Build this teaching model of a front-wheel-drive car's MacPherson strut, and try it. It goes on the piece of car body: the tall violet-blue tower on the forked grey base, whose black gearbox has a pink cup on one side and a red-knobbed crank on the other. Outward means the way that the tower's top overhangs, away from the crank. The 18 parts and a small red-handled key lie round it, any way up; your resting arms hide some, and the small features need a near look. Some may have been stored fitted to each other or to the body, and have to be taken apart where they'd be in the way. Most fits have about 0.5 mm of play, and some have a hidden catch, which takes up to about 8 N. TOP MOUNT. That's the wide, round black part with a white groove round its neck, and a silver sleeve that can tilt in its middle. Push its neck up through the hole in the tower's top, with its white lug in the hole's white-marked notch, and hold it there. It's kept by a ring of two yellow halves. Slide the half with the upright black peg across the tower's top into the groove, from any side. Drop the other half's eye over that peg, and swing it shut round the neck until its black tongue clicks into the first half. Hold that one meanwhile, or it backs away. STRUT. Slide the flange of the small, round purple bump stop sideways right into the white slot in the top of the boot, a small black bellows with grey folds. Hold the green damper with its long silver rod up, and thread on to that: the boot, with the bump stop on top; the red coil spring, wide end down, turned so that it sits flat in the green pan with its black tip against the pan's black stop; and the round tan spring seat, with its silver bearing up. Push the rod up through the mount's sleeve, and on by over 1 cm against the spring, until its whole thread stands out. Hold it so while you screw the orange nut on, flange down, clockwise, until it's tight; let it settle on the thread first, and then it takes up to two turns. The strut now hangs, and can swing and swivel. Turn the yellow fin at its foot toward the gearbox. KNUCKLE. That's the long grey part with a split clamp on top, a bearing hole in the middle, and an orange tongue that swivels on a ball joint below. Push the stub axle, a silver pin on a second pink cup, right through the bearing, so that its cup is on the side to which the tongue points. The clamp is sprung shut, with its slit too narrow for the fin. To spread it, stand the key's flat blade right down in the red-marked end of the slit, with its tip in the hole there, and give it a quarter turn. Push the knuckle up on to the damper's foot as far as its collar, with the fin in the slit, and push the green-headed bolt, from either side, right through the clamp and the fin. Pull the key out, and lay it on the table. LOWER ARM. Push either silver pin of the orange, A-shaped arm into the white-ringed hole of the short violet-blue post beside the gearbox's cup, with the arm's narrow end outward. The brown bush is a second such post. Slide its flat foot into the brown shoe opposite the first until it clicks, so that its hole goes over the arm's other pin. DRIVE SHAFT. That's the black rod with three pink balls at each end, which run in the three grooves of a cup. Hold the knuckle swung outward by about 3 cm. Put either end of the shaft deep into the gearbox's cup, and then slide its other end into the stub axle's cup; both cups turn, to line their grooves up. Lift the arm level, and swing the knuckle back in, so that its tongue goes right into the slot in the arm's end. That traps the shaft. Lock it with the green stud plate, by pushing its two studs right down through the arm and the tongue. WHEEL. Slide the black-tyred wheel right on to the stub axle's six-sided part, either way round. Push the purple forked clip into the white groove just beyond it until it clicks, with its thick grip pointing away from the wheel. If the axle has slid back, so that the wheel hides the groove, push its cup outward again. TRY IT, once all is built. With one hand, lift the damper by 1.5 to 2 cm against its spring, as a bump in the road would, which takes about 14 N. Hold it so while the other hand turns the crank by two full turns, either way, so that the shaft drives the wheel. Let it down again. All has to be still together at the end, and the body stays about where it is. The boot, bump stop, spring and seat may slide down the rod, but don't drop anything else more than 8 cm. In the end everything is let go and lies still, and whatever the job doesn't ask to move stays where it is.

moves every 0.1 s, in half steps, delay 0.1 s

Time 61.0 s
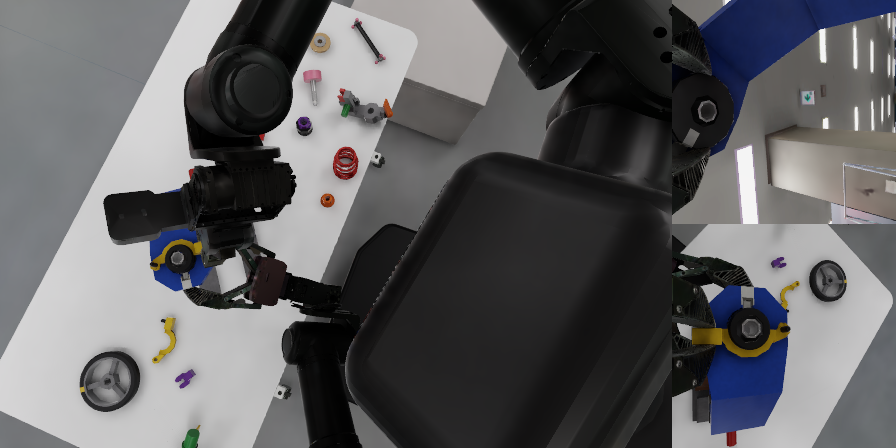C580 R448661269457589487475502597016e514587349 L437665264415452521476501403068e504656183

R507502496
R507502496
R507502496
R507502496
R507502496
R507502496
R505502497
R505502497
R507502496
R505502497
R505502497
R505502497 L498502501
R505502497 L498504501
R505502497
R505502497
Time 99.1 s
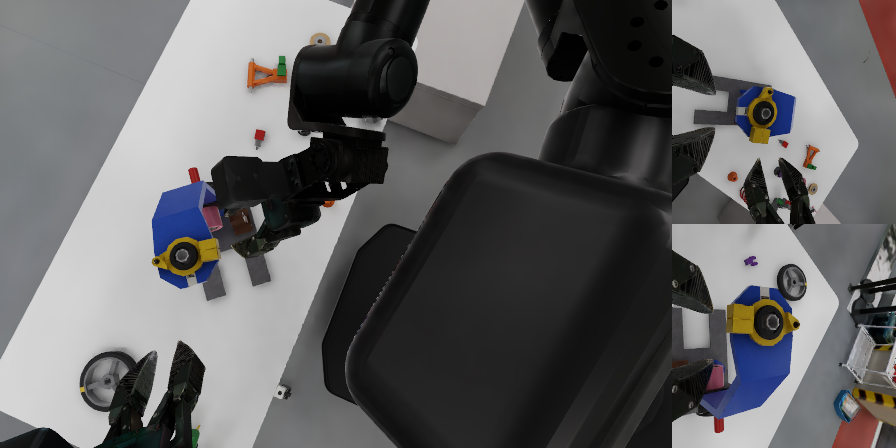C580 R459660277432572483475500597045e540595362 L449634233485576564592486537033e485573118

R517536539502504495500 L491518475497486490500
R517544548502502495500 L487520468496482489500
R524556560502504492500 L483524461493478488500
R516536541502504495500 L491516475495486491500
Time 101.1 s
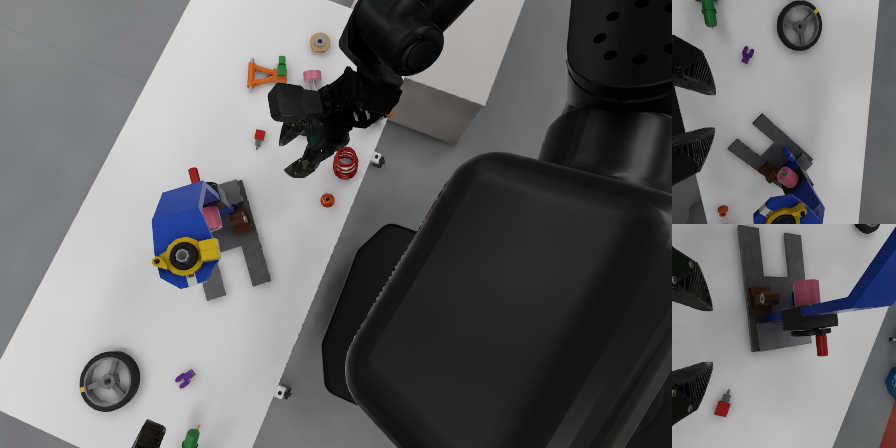C580 R474697319442580489482500598049e569594364 L437651205484589544547468582033e492561118

R517534539502504495500 L491518475495486491500e493510499
R519542547 L490520474496482489500
R526552559502504495500 L487524468497480486500
R520536539502504495500 L491518480497488490500
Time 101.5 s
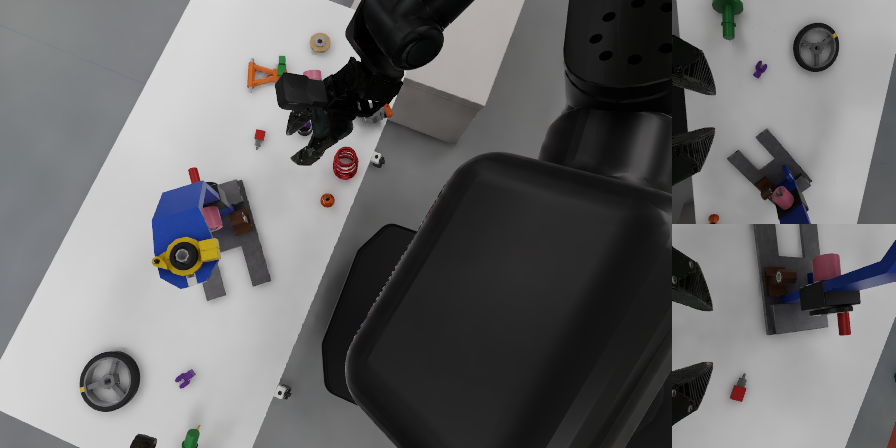C580 R476705327443582490483500599049e570594364 L435654199486591539534468588033e491562118

R517534539502502495505 L494520481497488490505
R518542545500502496505 L493524479498482488505
R525552557501504493500 L489528472495478487500
R519534535 L495520482498488492500
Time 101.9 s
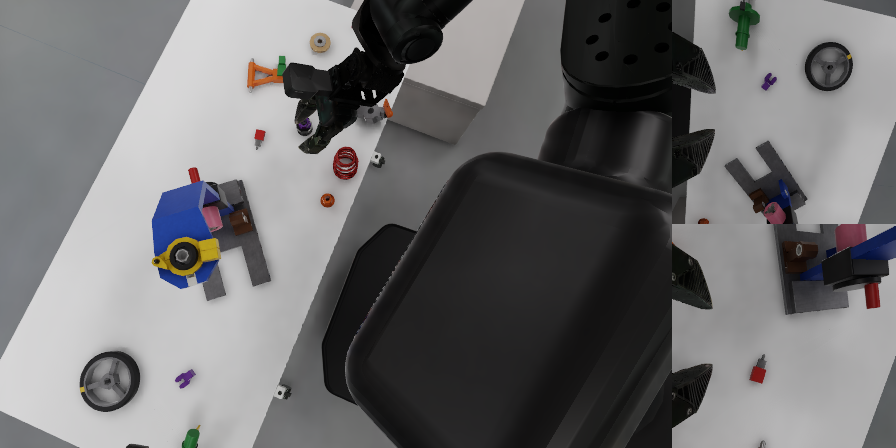C580 R480712336446584492485500599053e570595363 L433658194488593535521468592036e489563118

R515532535503502496500 L494520485498488492500
R515542544500502496500 L493528479496482489500
R526554554501504493500 L492532477495480487500
R518534536e503516496 L497520486497486490500
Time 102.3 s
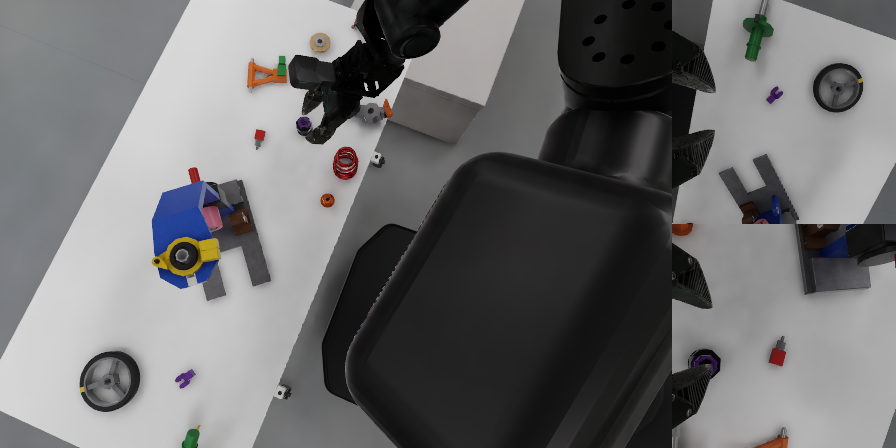C580 R482720345448585493487500599054e569597363 L431663190491595531508469595037e488565118

R517530530e504516495 L494528485498482488500
R517536539500502496500 L489542476495474482500
R517530530 L490556474494468481500
R505510509 L490556478494468481500
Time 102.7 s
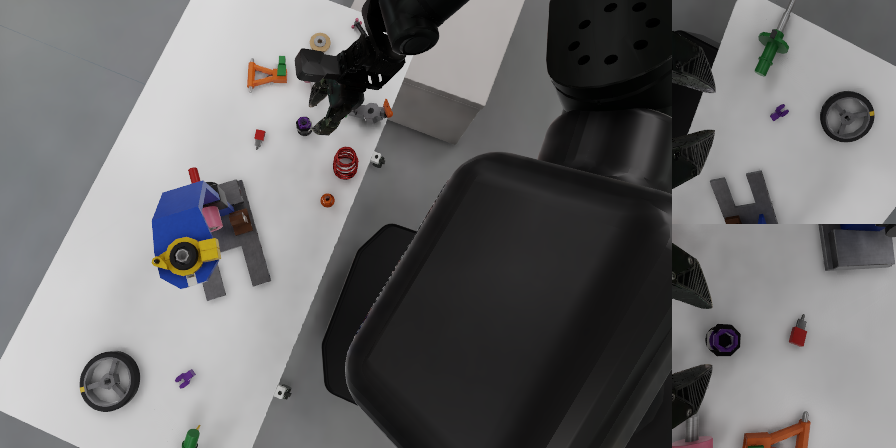C580 R485726352450586494488500599054e569600363 L429670186496596527489473596037e485571118

L496558480493468479500
L493558483496468480500
L494558485496468480500
L493558483493468479500
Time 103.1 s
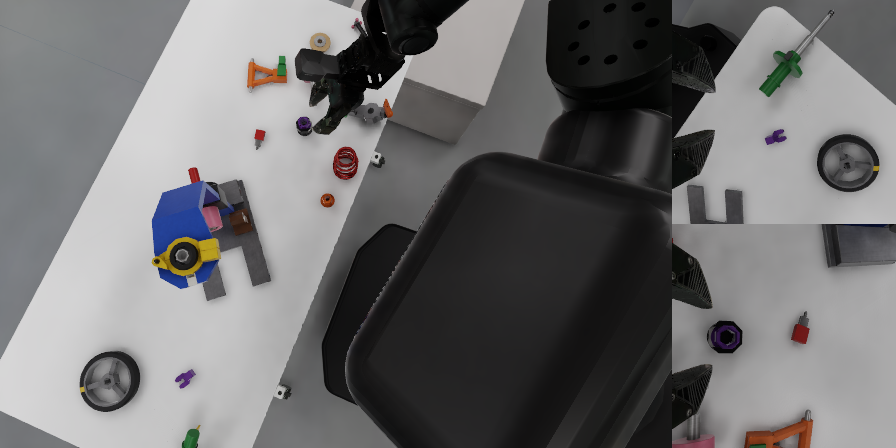C580 R485727352450587494488500599054e568601363 L428681181505598522464481591037e482582119

L492558486496468480500
L491558489496468480500
L496558484493468479500
L494556490496468480500
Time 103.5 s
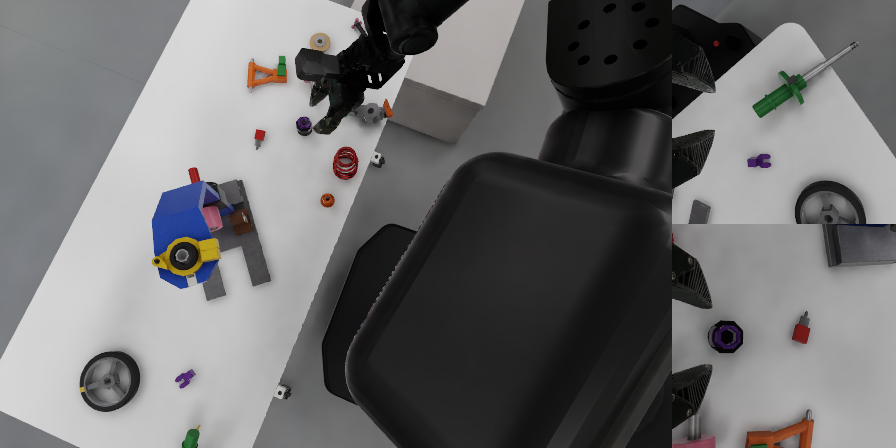C580 R486727352450587494488500599054e568601363 L426693177515597518441494581037e480596122

L492556486496468480500
L492558486494468481500
L490558487494468481505
L492552490495470482505
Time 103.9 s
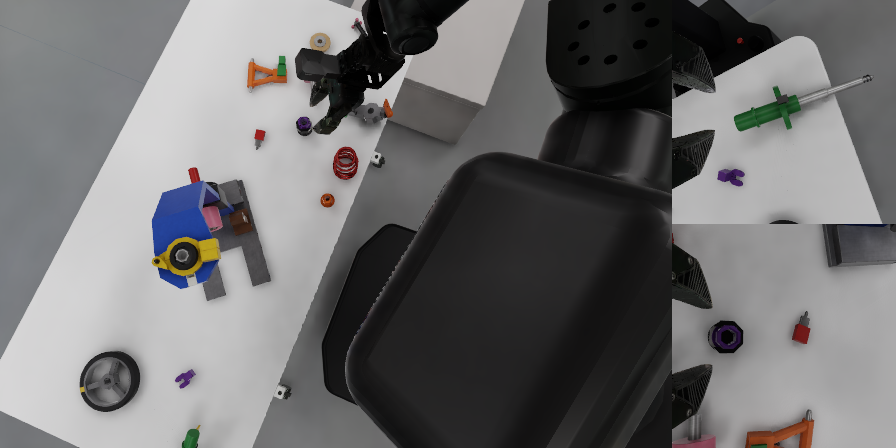C580 R486727352450587494488500599054e568601363 L425705173524595518424507565037e478608127

L495534496499482489500e500546525
L496526497500486491500e502542524
L497528495499482489500
L497528495497484490500
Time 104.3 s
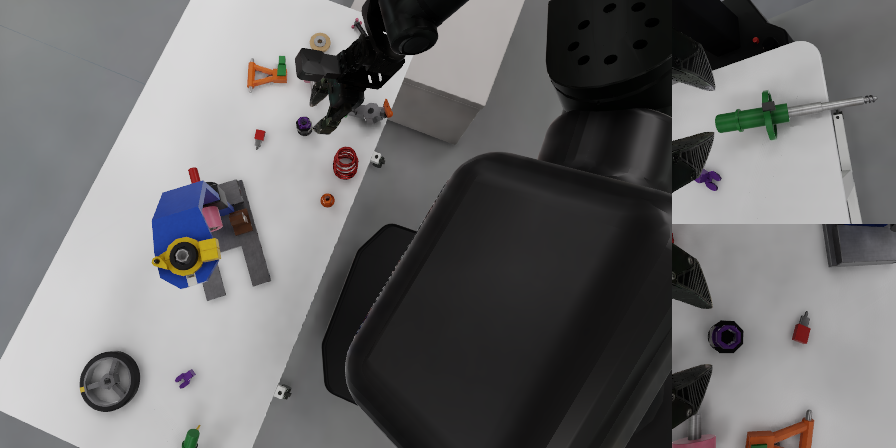C580 R486727352450587494488500599054e568601363 L424712171530593520417516553041e477616132

L495522496498488492500
L499516498499490494500
L499514498498492497500
L499514498499492494500
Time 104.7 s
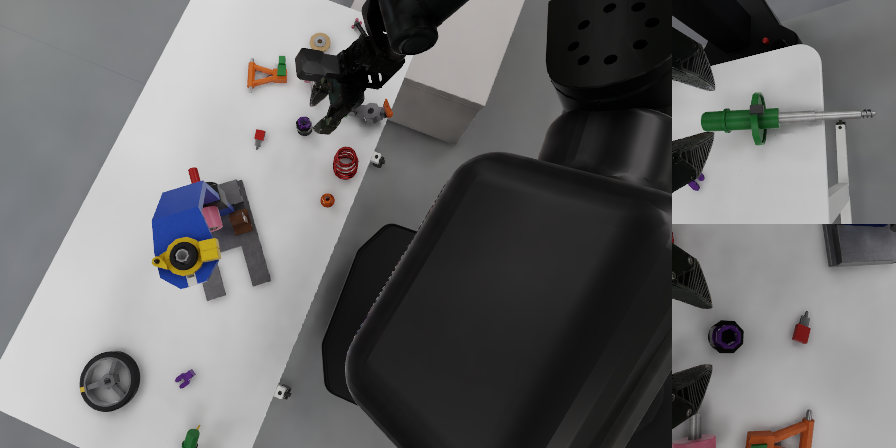C580 R486727352450587494488500599054e568601363 L423716170533592521413521546041e476620136

L499514498499492494500
L497514499500492496500
L499512498498494497500e500520516
L502508499e502516512
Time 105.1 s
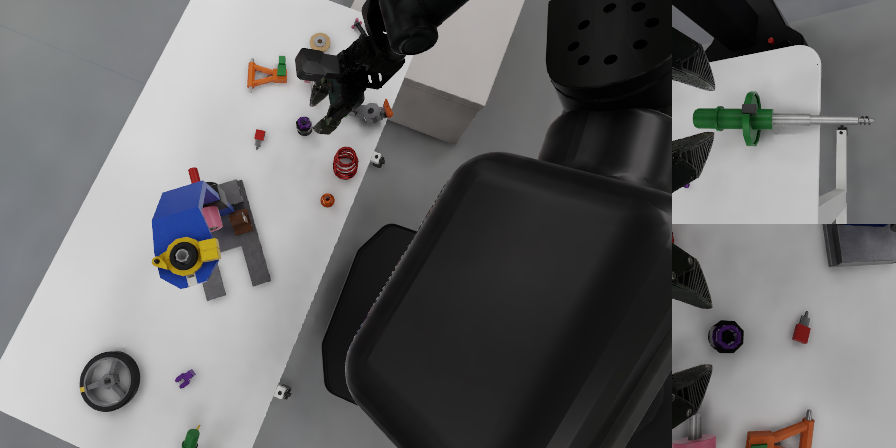C580 R486727352450587494488500599054e568601363 L422719169535591521412524541041e475622138

L501502506
hold
hold
hold
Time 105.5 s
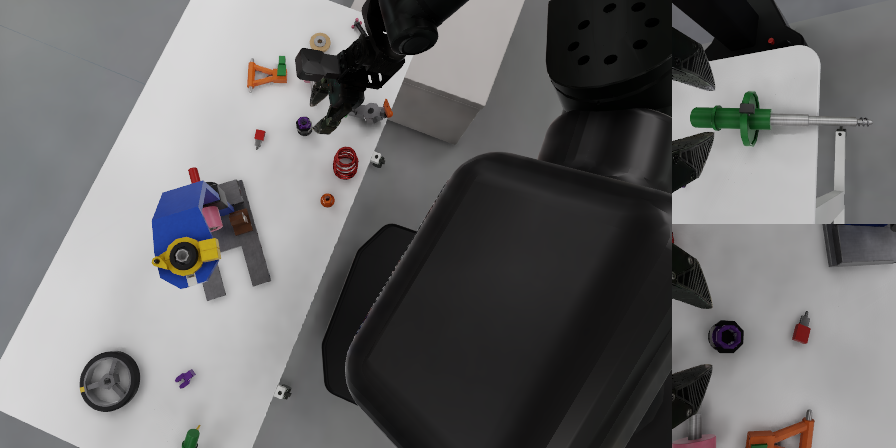C580 R486727352450587494488500599054e568601363 L422719169535591521412525540041e475623139

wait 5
L491488480
L482476460502500499500
L470466446502500499500
L465462442
L464462444500500500500
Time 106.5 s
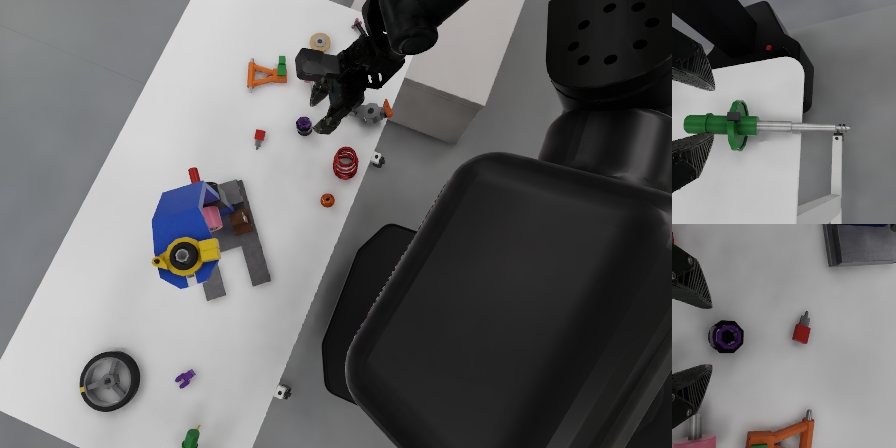C580 R486727352450587494488500599054e568601363 L420715161537590522412526541041e473622140

L476476465
L492506502
L507526537499502498500
L515532544
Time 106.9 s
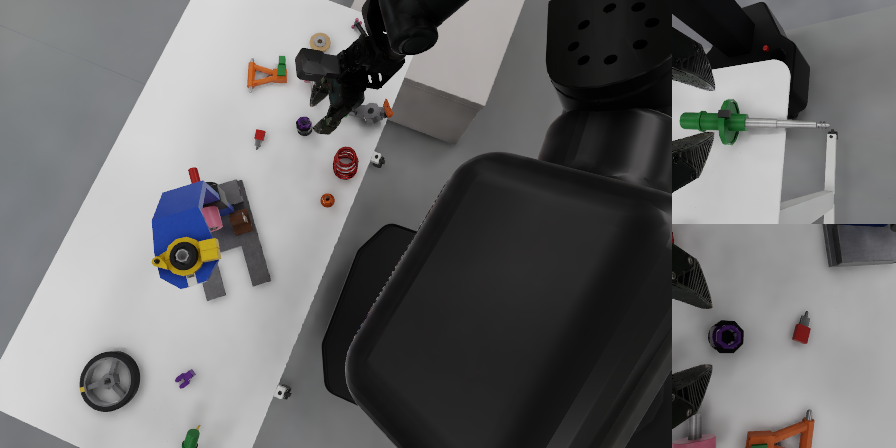C580 R486727352450587494488500599054e568601363 L416713157537590521412526540041e468619142

L510526535
L507516521
L506512519502502499500
L505512518e504516511
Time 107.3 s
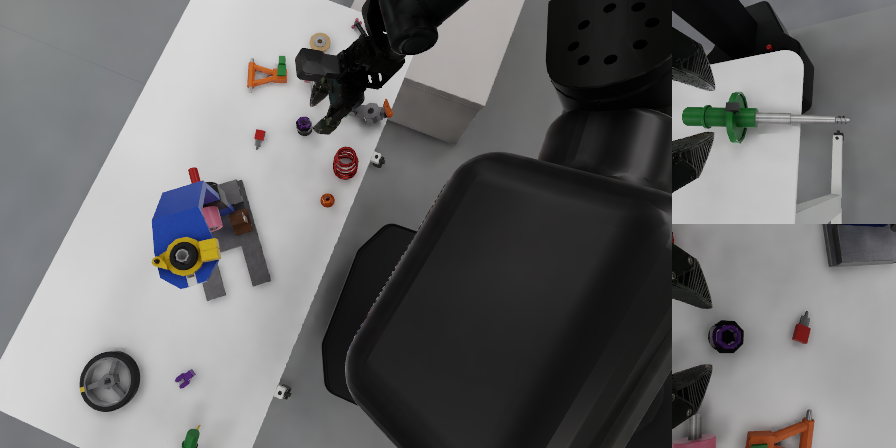C580 R486727352450587494488500599054e568601363 L418717163538590521413527541041e469622144

L506512515e506516510
L505510518
L503508514
L503508514
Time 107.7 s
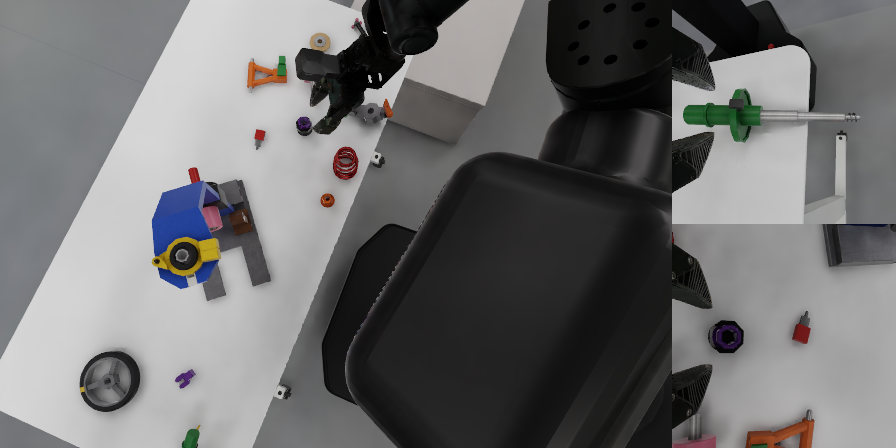C580 R486727352450587494488500599054e568601363 L420719166539590522413527541041e470624145

L502508512
L503506510
L502504503
L501502502
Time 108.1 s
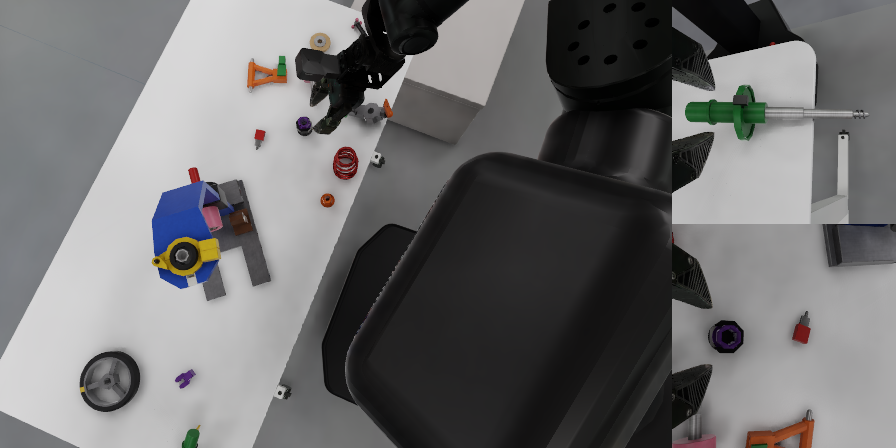C580 R486727352450587494488500599054e568601363 L420720168538590522413527541041e470625146

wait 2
L504510503
L506520503
L512528505498502501500
L510528506
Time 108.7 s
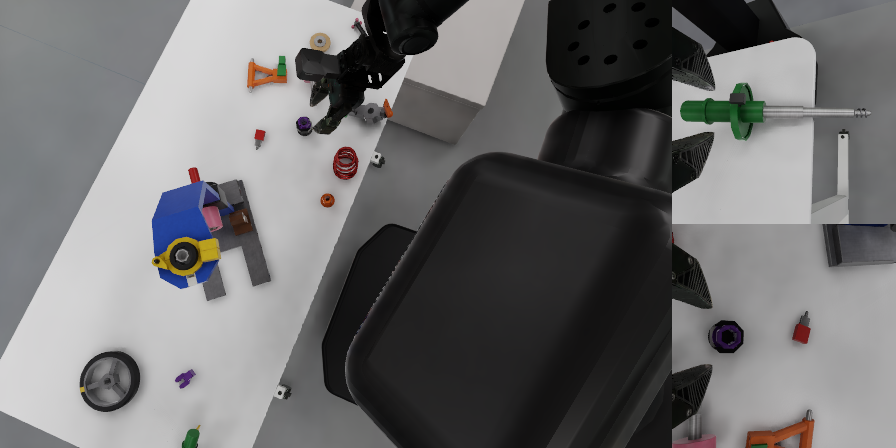C580 R486727352450587494488500599054e568601363 L421723169538590521413527542041e470626146

L511524508
L507516505
L506512503
L505512502
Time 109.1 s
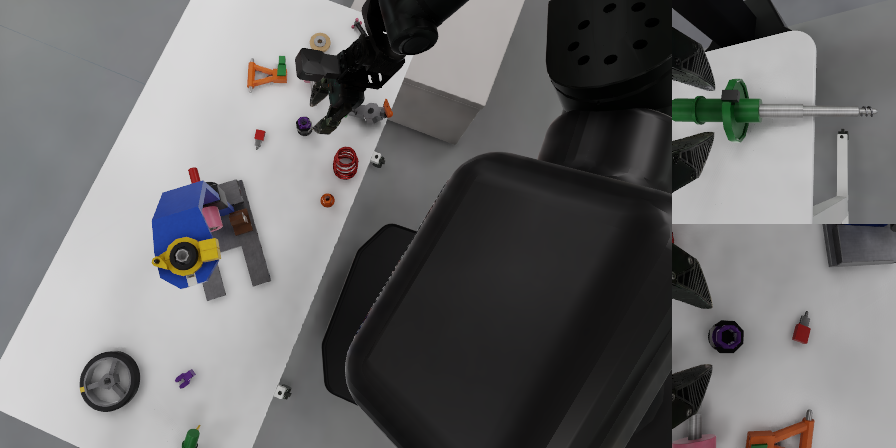C580 R486727352450587494488500599054e568601363 L422727170538590521413527542041e471627148

L506514503
L505512502
L504510503
L504510503
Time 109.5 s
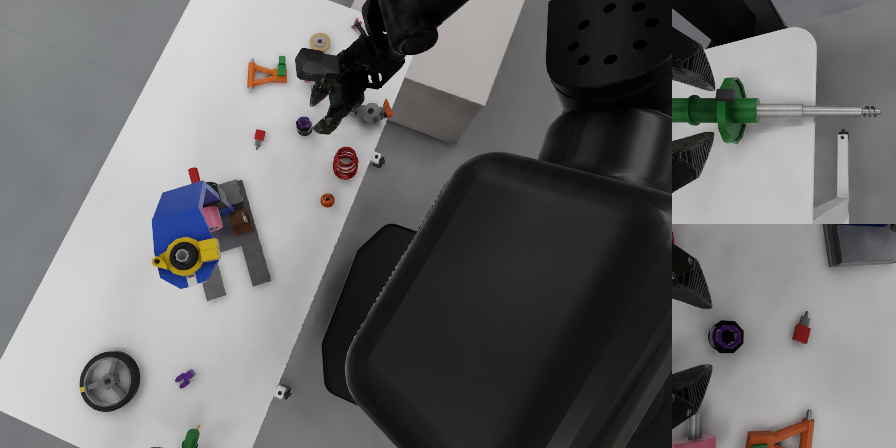C580 R486727352450587494488500599054e568601363 L424730170538590521413527542041e471628149

L502506503
hold
L500500500500500500460
L500500500500500500460
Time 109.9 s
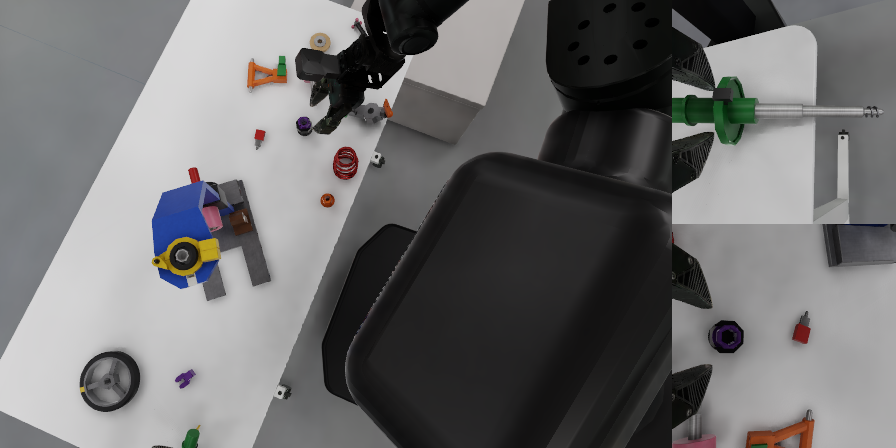C580 R486727352450587494488500599054e568601363 L424731171538590521413527542037e471628149

L500500500500500500467
L500500500500500500475
L500500500500500500475
L500500500500500500475
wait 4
R493508499
R487516498501500502500
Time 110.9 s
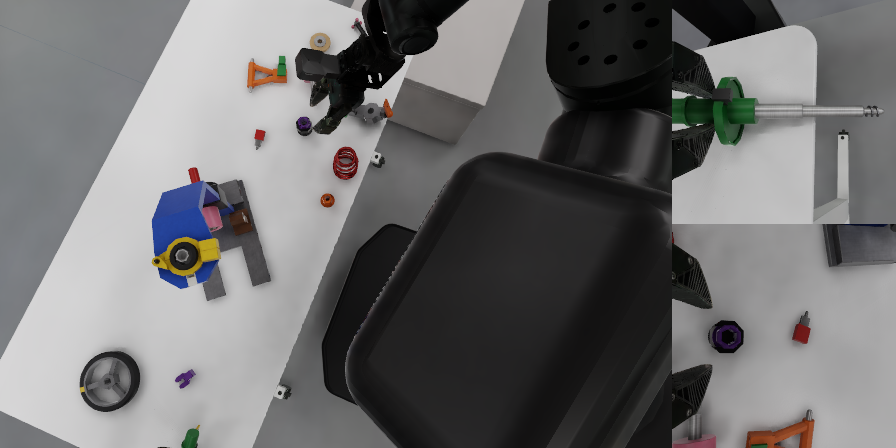C580 R486727353450587494488500599054e568601362 L424731171538590521413527542025e471628149

R481524495
R484528495
R485526494
R489516492
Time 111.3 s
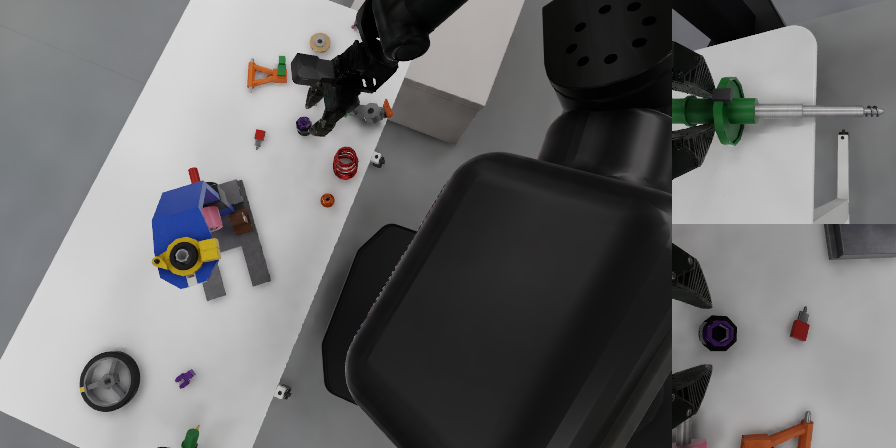C580 R482732353450586495488499599054e565604362 L424731171538590521413527542025e471628149

R492514493
R491514496
R493514495
R493512495
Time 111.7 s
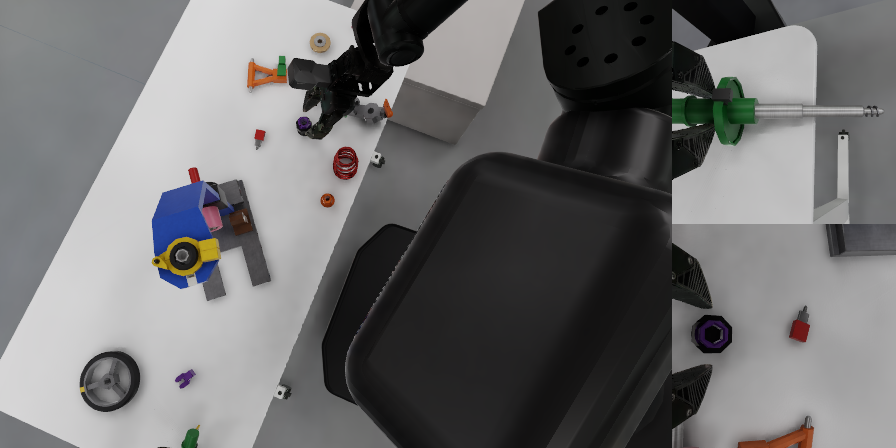C580 R481734352450586495488499599054e562607361 L424731171538590521413527542025e471628149

R493512495
R493512495
R494508494
R497502495
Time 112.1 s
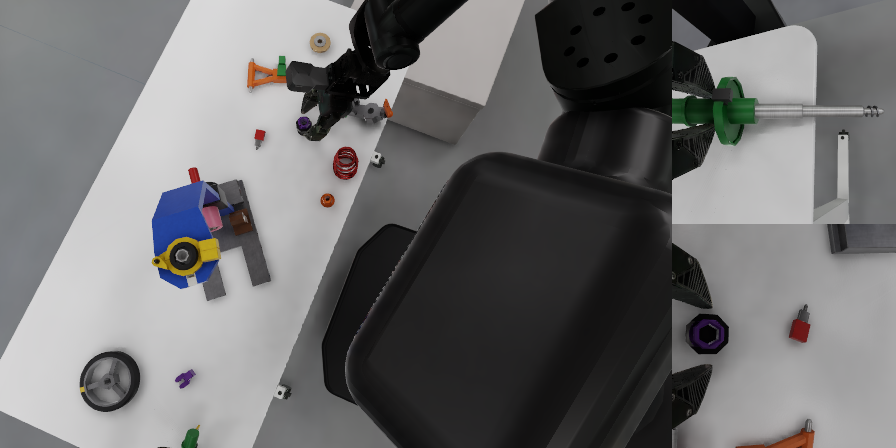C580 R480737352450586495488499599054e561608360 L424731171538590521413527542025e471628149

R498500497499500503460
R498500497499500503460
R502502499500500500460
R503502501501498497464
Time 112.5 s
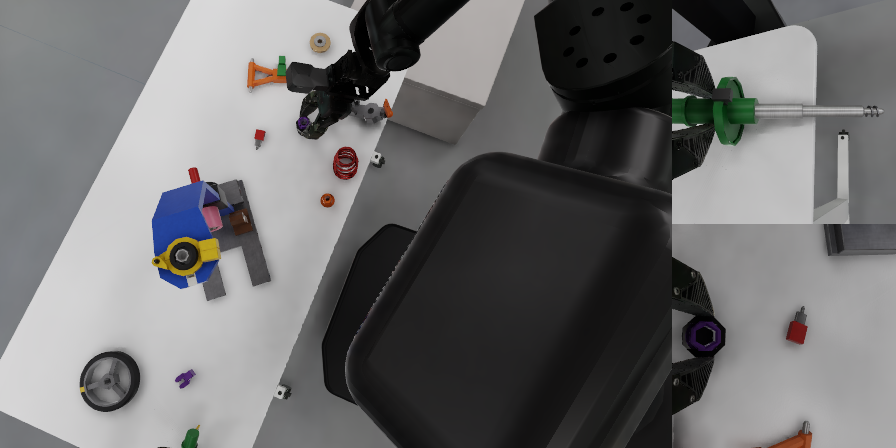C580 R479736352449586495489499599037e561609360 L424731171538590521413527542025e471628149

R503502501502498499464
R502502499500500500464
hold
hold
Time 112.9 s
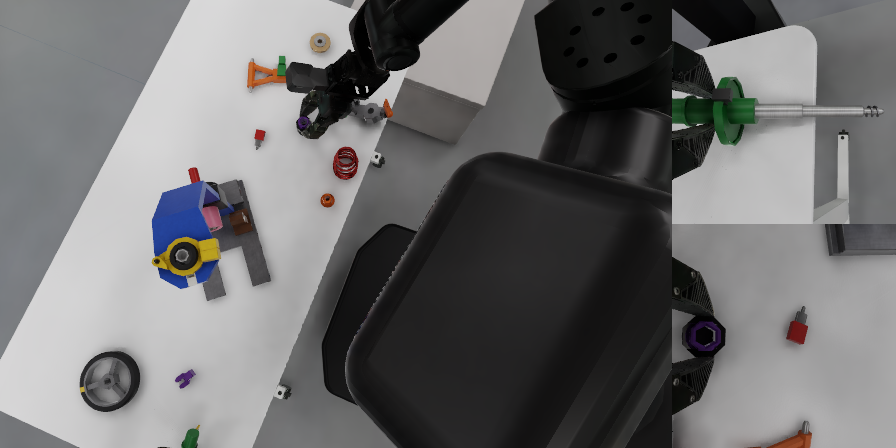C580 R479736352449586495488499599037e561608360 L424731171538590521413527542025e471628149

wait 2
R502486499 L500484500
R502470499 L500466500
R496438489501496502490 L507454512500506512490
R489414476501494502490 L515454526500514521490
